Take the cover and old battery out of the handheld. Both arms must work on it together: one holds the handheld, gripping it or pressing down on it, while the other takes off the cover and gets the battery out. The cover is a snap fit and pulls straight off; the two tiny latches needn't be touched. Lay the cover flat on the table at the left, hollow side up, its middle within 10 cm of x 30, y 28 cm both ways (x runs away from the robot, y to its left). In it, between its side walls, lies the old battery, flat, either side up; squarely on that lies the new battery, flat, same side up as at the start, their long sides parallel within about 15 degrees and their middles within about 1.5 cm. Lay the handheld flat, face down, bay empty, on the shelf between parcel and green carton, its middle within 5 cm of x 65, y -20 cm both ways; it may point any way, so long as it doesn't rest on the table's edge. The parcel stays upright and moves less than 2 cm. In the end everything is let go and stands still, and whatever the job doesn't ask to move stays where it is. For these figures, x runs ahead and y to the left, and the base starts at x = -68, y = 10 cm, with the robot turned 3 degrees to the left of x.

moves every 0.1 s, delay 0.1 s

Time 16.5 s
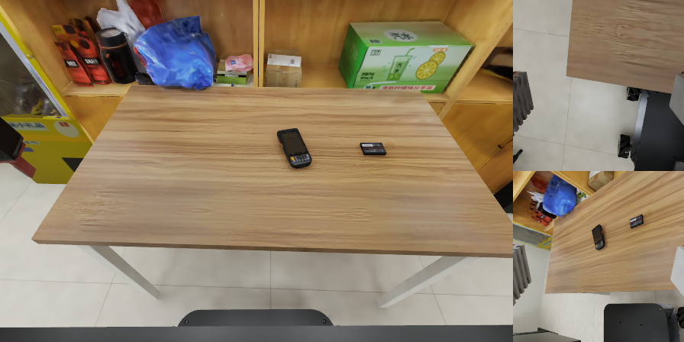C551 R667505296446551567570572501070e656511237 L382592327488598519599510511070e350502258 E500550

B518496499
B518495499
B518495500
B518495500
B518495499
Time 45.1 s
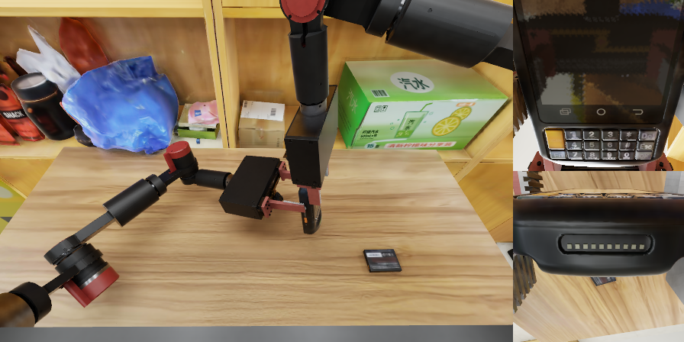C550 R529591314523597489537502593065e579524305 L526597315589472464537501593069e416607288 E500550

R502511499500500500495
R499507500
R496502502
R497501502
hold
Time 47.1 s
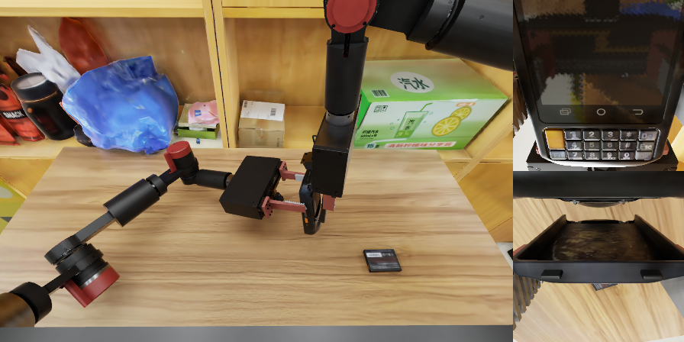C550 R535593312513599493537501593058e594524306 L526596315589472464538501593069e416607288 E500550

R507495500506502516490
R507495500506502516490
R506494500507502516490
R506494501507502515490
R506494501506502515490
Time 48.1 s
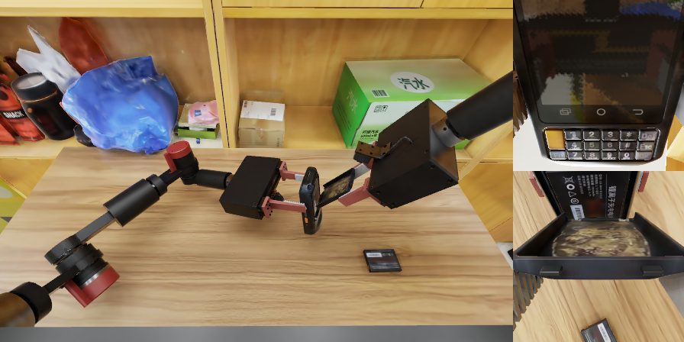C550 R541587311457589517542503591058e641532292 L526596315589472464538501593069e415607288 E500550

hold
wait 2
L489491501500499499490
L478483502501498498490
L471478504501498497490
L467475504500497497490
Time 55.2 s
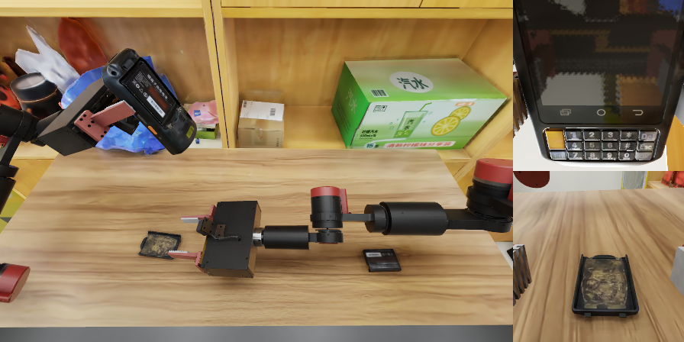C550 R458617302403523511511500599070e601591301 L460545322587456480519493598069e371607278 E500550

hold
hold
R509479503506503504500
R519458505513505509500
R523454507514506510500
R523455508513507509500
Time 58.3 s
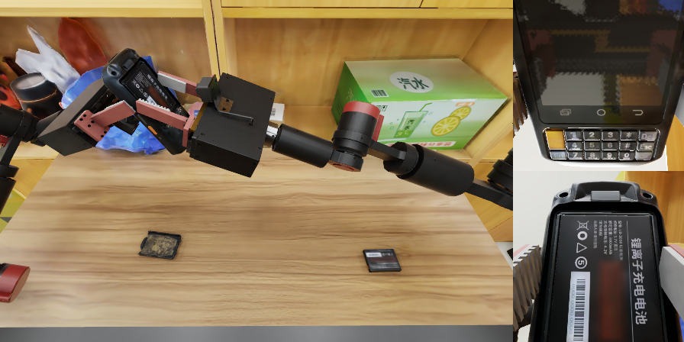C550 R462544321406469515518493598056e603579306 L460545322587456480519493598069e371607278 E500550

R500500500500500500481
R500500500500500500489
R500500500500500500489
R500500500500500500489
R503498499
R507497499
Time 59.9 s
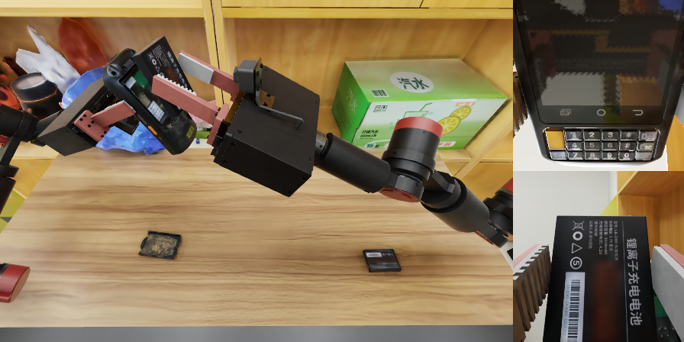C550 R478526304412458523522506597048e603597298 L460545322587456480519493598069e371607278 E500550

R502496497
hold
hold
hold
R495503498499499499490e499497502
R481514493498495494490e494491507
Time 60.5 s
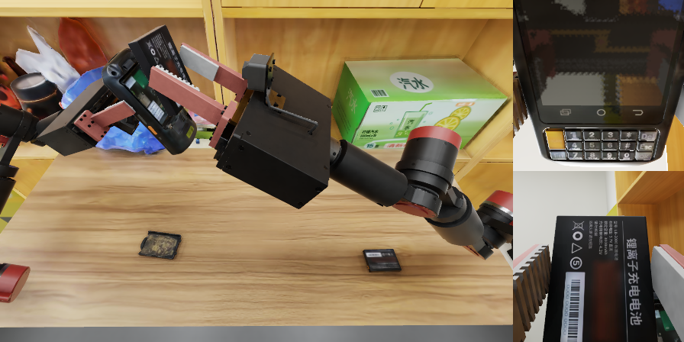C550 R478525302412457523522507597048e599600296 L460545322587456480519493598069e371607278 E500550

R463529486496491488490e489483512
R450545479493489483490e483475517
R444562473493487477490e479468519
R446579470494487472490e477461520
R455592472496489468490e475455519
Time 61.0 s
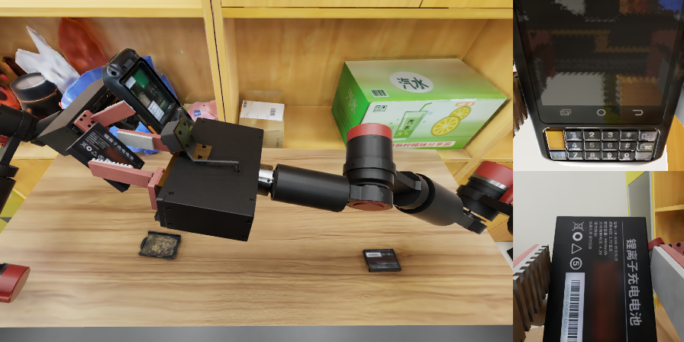C550 R455551292401490508506513599048e591589303 L460545322587456480519493598069e371607278 E500550

R468600480498491466490e474452516
R485602492500494465490e474450512
R501597507503498466490e475450507
R512584522504501470490e477453503
R519566532505504474490e480458500
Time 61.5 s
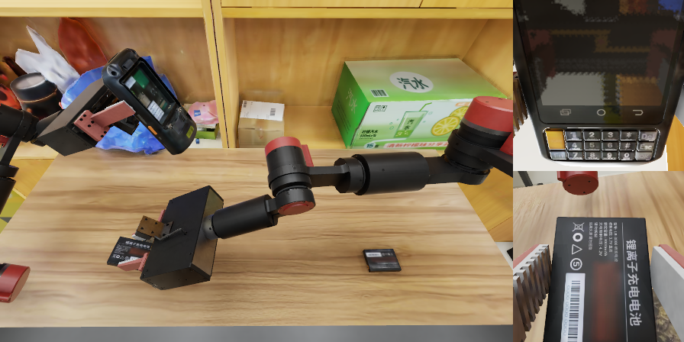C550 R445605288415552498504511599047e578564309 L460545322587456480519493598069e371607278 E500550

R521547535506505479490e483465498
R519530530505504485490e488473497
R512515519503503492490e493484498
R504505506e497494499
R500500501
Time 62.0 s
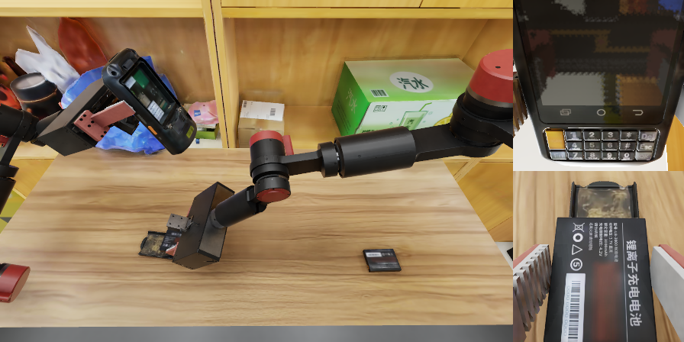C550 R454625303434574508512500599047e571549308 L460545322587456480519493598069e371607278 E500550

hold
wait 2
R494502501
R489503502
R487504501
R490503501
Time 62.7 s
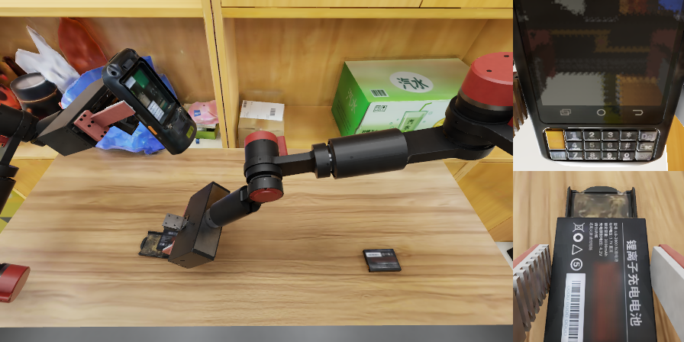C550 R451626304434574509512499599047e569550308 L460545322587456480519493598069e371607278 E500550

R491503501
R488503502
R487504501
R491503501
R492503501
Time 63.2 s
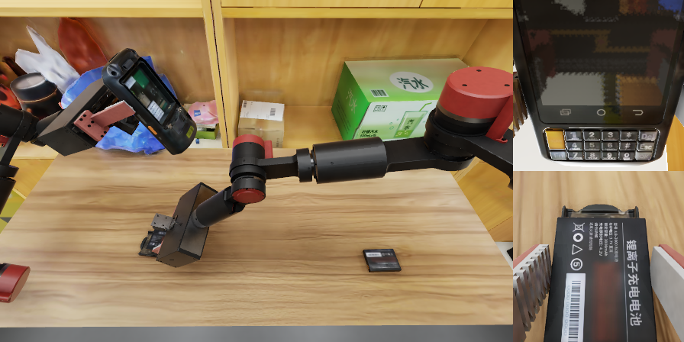C550 R445628305434574509512499599047e563554306 L460545322587456480519493598069e371607278 E500550

R489505501
R491504500
R495505500
R495507501
R497508500
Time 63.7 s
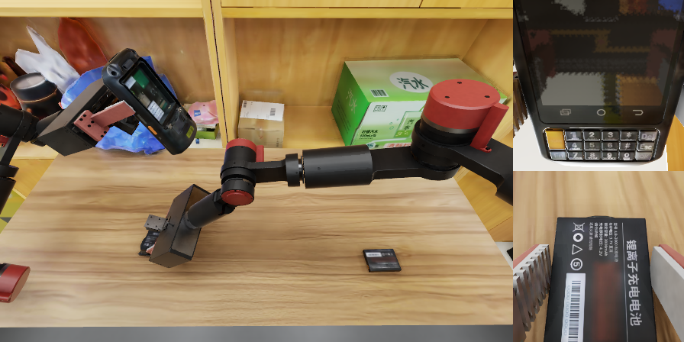C550 R441630305434574509512499599047e560556304 L460545322587456480519493598069e371607278 E500550

R499508500
R499504500500499500523
R499501499500499500523
R500500500499500500515
hold
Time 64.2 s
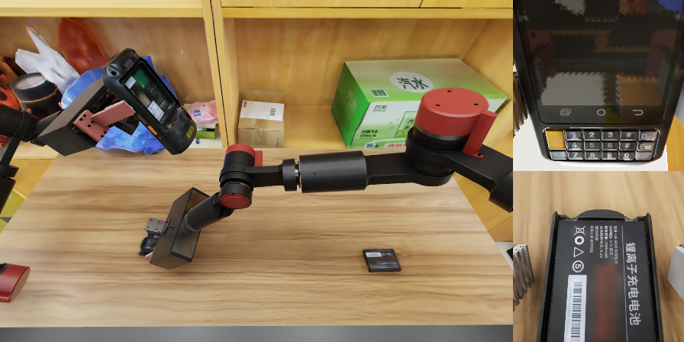C550 R440633305434574508511500599068e559558304 L460545322587456480519493598069e371607278 E500550

hold
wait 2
R501489500
R501478501501500501500
R506476505502501507500
R511479509503501513500
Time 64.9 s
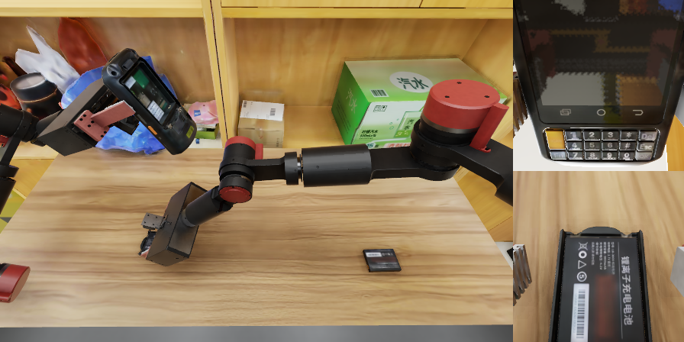C550 R440627305431572508512500599070e560556305 L460545322587456480519493598069e371607278 E500550

R508490507503500508500
R502498503
hold
hold
R505501506502501500500e503497501
R518503521506501500500e513489504
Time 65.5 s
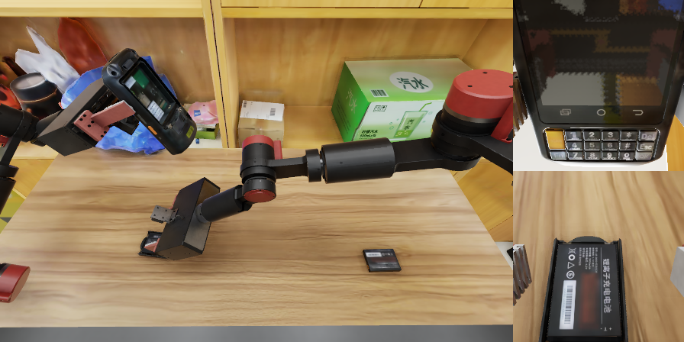C550 R443623308425565511513498599070e569553308 L460545322587456480519493598069e371607278 E500550

R535504539512500500500e525480507
R554504552516500499500e537471507
R573503556518499498500e547462504
R590501550516496497500e556455499
R605500537512494495500e562451491
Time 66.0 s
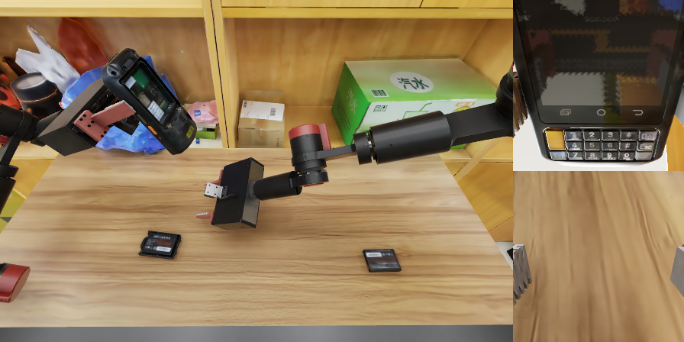C550 R471626331426562526511473596070e586540309 L460545322587456480519493598069e371607278 E500550

R617500519506494494500e564449481
R623500496500494493500e565451471
R623501474494496493500e565457463
R615501454490496494500e559464457
R600499440485499496500e552471455
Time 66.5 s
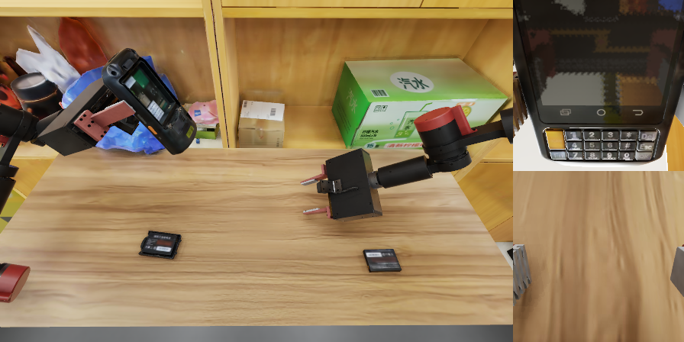C550 R535627330431570518497473596070e620515297 L460545322587456480519493598069e371607278 E500550

R580498434484500497500e544479456
R559497438485500499500e535486462
R539497451488500500500e524492471
R521498471493500500500e514496483
R507499490e505498494
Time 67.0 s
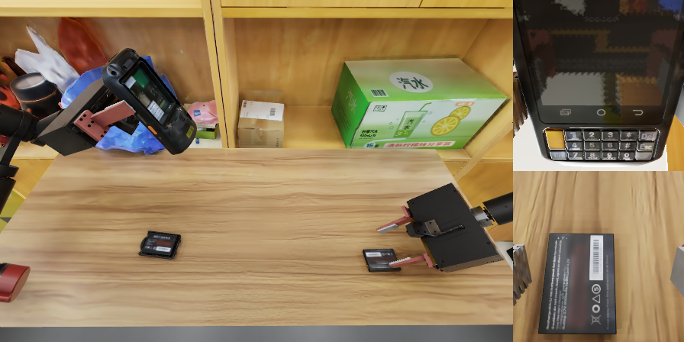C550 R570626299433575498496499600070e639506278 L460545322587456480519493598069e371607278 E500550

hold
hold
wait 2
R498505500500500500495
R496511499500500500495
R495512499
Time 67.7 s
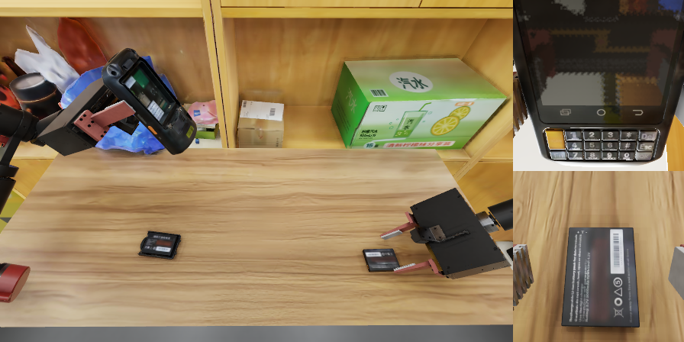C550 R570628297433574497496501600067e640507278 L460545322587456480519493598069e371607278 E500550

R496512500500501500495
R497513500500501500495
R498508499
R499506499
R499507500
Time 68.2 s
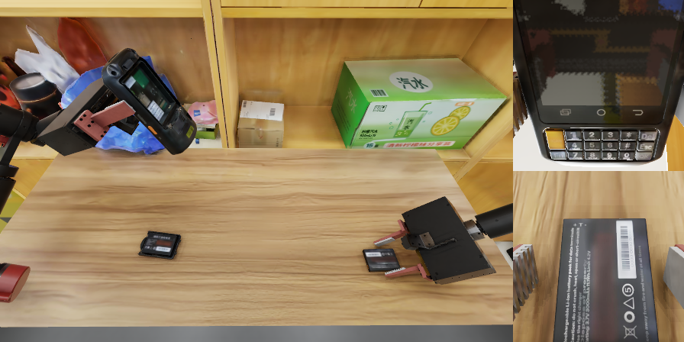C550 R568634296433574497497501600062e641512282 L460545322587456480519493598069e371607278 E500550

R499505500500500500474
R500501500500500500474
R500500500501500500484
R500500501501500500489
R500500501500499500489
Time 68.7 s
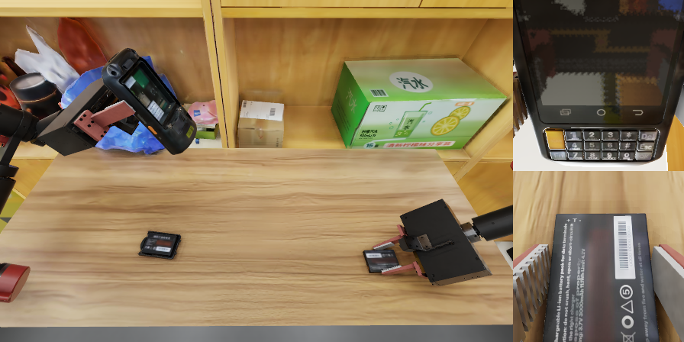C550 R568635296433574497497501600048e642513282 L460545322587456480519493598069e371607278 E500550

R500500500500499500489
R500491500
R500482500
R493479502500502498490
R486479502501503497490
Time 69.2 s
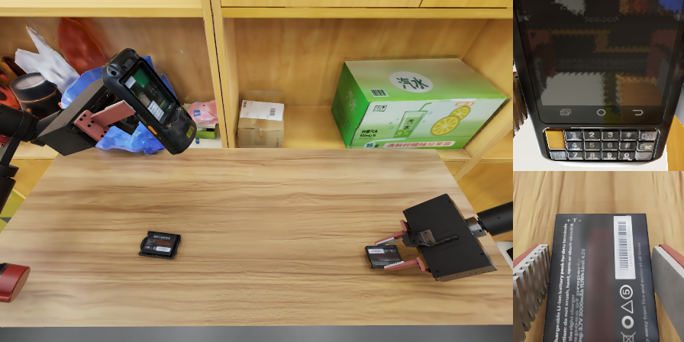C550 R568630297434575498497500600048e640509280 L460545322587456480519493598069e371607278 E500550

R477478503502504496490
R472477504502506494490
R484487502501503496490
R497497501
hold
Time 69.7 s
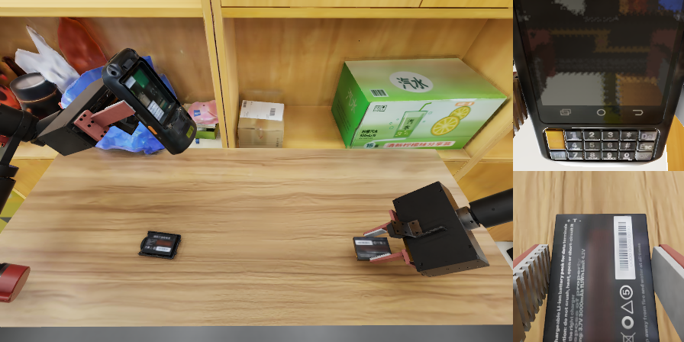C550 R558621298439579504504498600048e628497278 L460545322587456480519493598069e371607278 E500550

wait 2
R495500506501500500490e497501504
R482501521505500500490e490505513
R464502539510499501490e480510524
R446502550513499502490e471517534
R427503552513500503490e463524539
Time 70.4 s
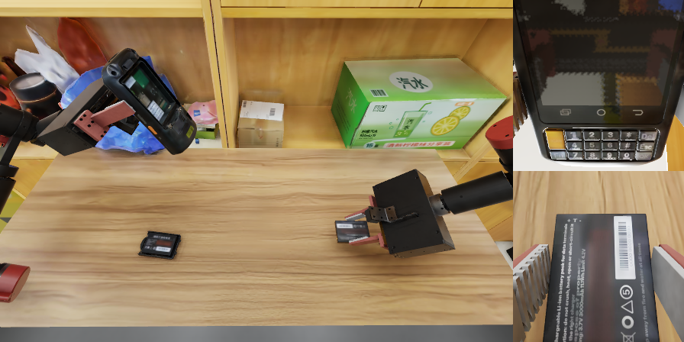C550 R547622311438578513504487599048e621501285 L460545322587456480519493598069e371607278 E500550

R411504546512501504490e455533542
R400504533508502505490e451541540
R396505515503503505490e447547535
R397507495497505504490e446551528
R404507476491504503490e446552519
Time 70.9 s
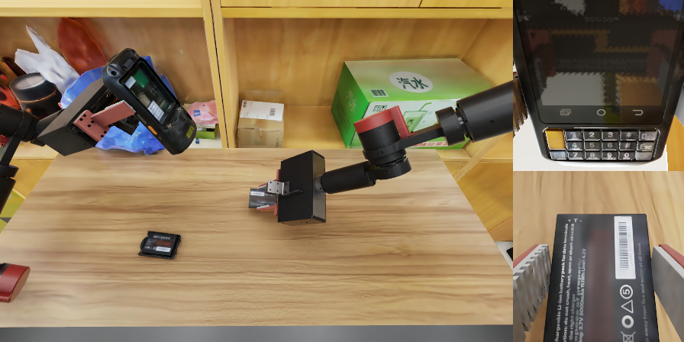C550 R490624328433569528510472595048e594523305 L460545322587456480519493598069e371607278 E500550

R415506461486503502490e450550511
R429503452484502500490e456545504
R444500451484500500490e463537499
R460498458486499500490e473527497
R478498473492499500490e484516498
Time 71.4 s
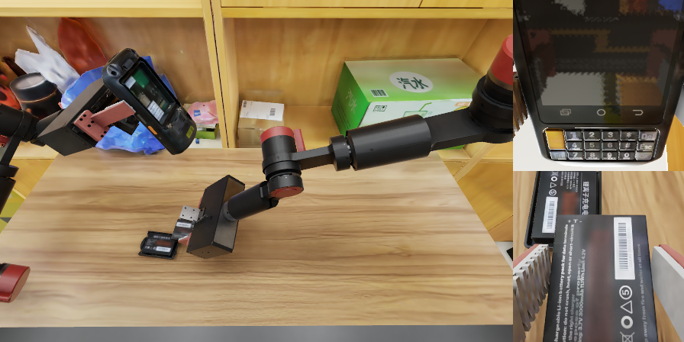C550 R457625307434574512512495599048e574543309 L460545322587456480519493598069e371607278 E500550

R492499490497499500490e495506499
R498499499
hold
hold
hold
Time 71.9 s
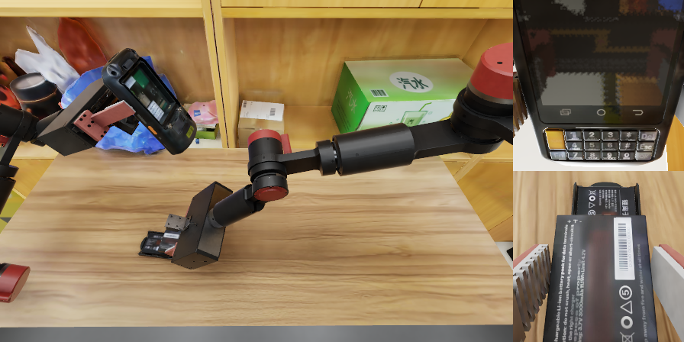C550 R454625302434575507511500599048e570547308 L460545322587456480519493598069e371607278 E500550

R494501501
R488502502
R486503502500501501490
R491501500
R492501501
R488503502
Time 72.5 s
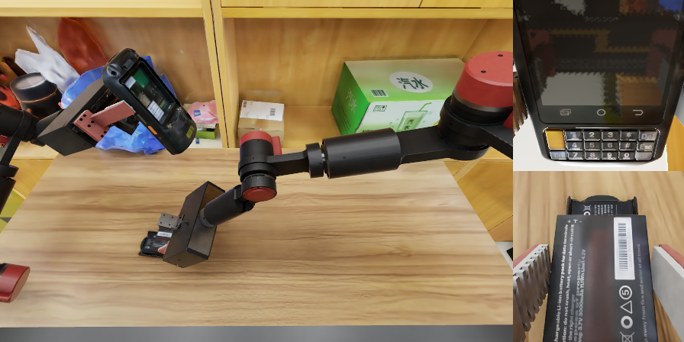C550 R448626304434574509512499599048e566550307 L460545322587456480519493598069e371607278 E500550

R486503502
R492501501
R493503501
R489505502500501501490
R492503500
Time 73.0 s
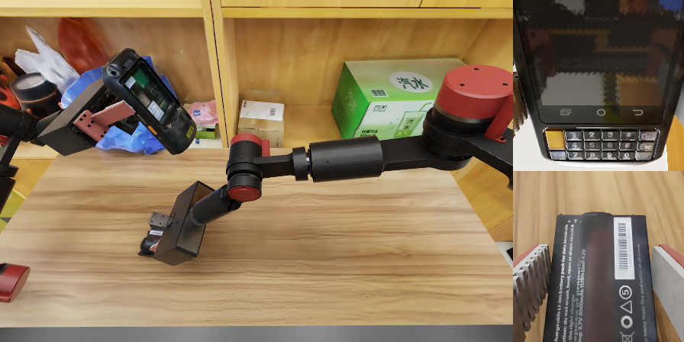C550 R443628305433574509513500599048e562553305 L460545322587456480519493598069e371607278 E500550

R496504500
R496506501
R497507500
R499507499
R500504500500500500523
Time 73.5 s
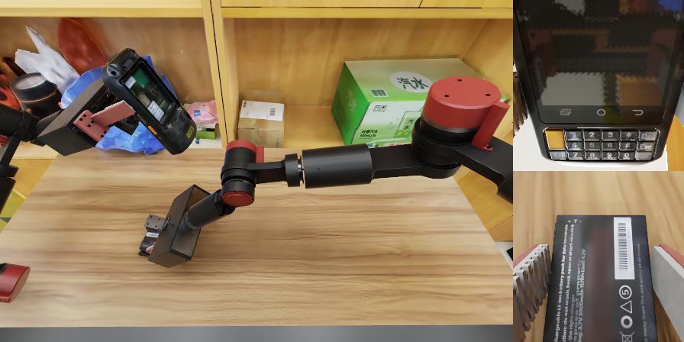C550 R441631305433574509513500599048e559555304 L460545322587456480519493598069e371607278 E500550

R499501500500500500523
R499500500500500500515
hold
hold
hold
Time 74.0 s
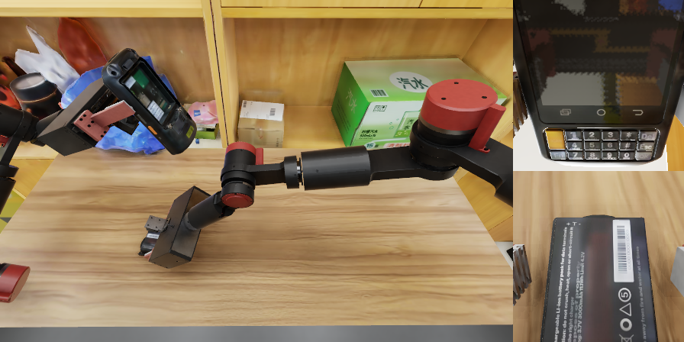C550 R441631305433574509513500599070e560555304 L460545322587456480519493598069e371607278 E500550

hold
R503487499
R505473499
R517465499
R530463498
R519478501
R504494502
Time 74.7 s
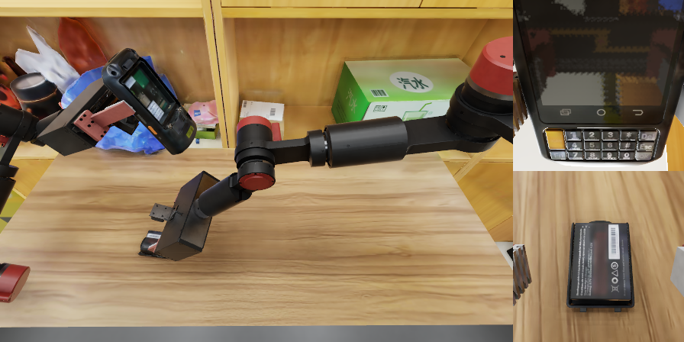C550 R449617304433573509513500599070e567545307 L460545322587456480519493598069e371607278 E500550

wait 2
B505500499
B509501499
B514502498
B516503498
B517504498
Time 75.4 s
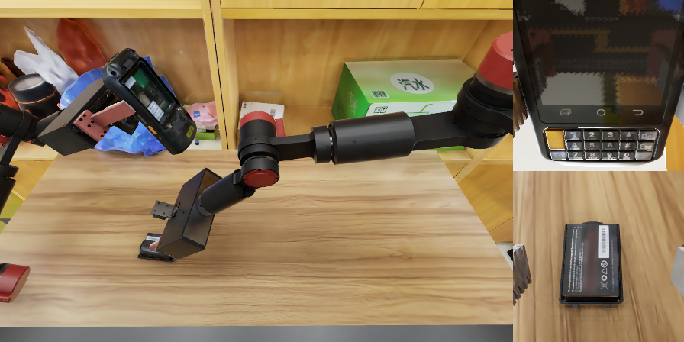C550 R449617309433573510514500599070e568544310 L460545326587456479520493598069e371608283 E500550

B517504498
B517504498
B517504499
B517505499
B517505498
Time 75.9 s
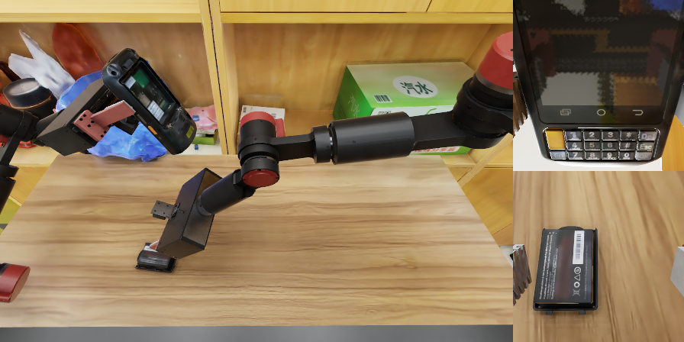C550 R455620307433573509514500599070e574548309 L465549324587456480519493598069e377611280 E500550

B518505498
B518505498
B518504498
B513503499
B508502499
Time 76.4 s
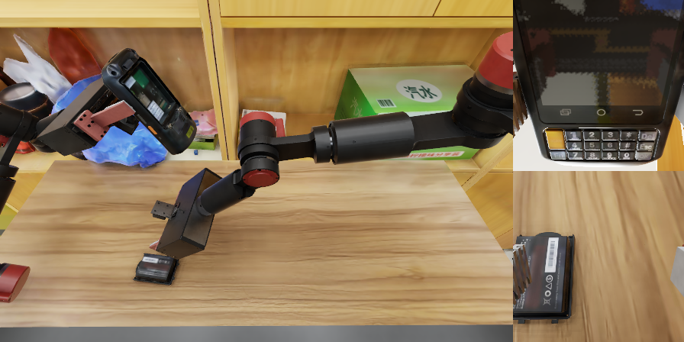C550 R451618309433573509513500599070e570545311 L461546326587456480519493598069e373609282 E500550

hold
hold
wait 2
R511481504501501506500
R522462508503502513500
R526456513505502515500
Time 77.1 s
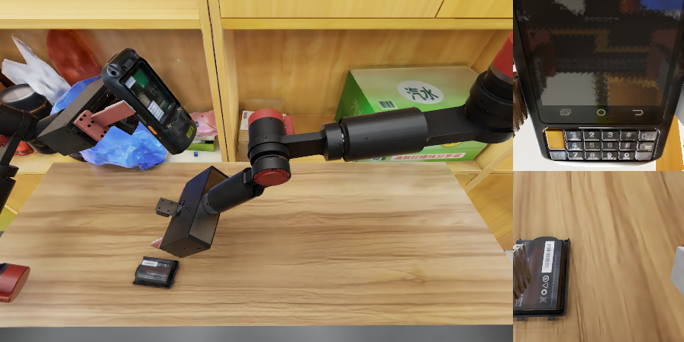C550 R454613309428569510515501599070e576544312 L461546326587456480519493598069e373609281 E500550

R526456512505502515500
R526456512505502516500
R527456512505502516500
R527456511504502515500
R526456511504502515500
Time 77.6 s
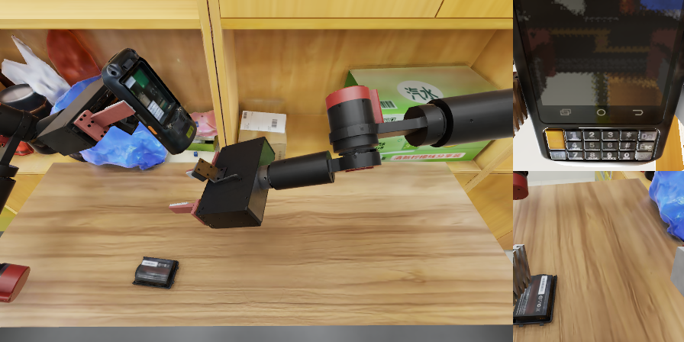C550 R468589315412543518519497598070e602540313 L461546326587456480519493598069e373609281 E500550

R524456511504503516500
R522457511504502516500
R514458510505501515500
R506459510505501515500
R496460508504499516500
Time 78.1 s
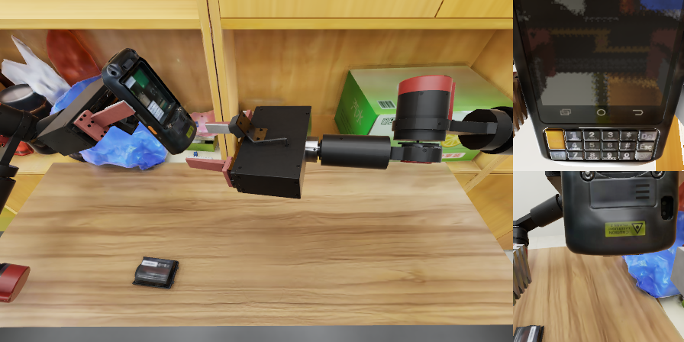C550 R477562321403511523523496597070e619553311 L461546326587456480519493598069e373609281 E500550

R489461507504499516500
R480462506505498516500
R473463505505497516500
R470463505505497516500
R470462504505496517500
